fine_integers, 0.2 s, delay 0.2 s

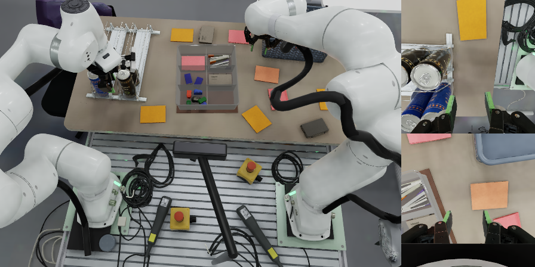R 519 -191 144, 0 -1 -100, -20 -98 0, 46. L 290 337 190, 0 0 -100, -99 -11 0, 46. Camera -281 -1 1082, 41 2 -91, 6 -100 1
51881,-19089,14443,31215,-3091,57,4638,29040,33738,18997,23397,-20942,-7,4560

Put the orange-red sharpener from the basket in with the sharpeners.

59528,-29417,16502,31303,-1886,28,4566,29048,33735,19018,23382,-20958,-19,4553
